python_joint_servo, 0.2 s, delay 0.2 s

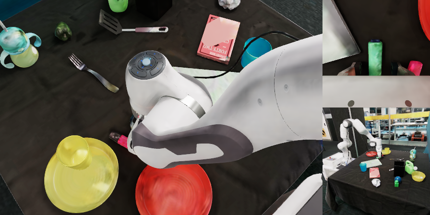R joints 4 11 8 -133 -2 146 35, 508 114 18, 0 0 -100, -43 90 0, 54. Camera 271 276 696, 35 -29 -89, -65 -76 -1
arm.servo_j([0.072, 0.195, 0.144, -2.321, -0.041, 2.546, 0.609])
arm.gripper.move(0.054)

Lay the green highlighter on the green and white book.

arm.servo_j([0.072, 0.198, 0.143, -2.313, -0.043, 2.541, 0.616])
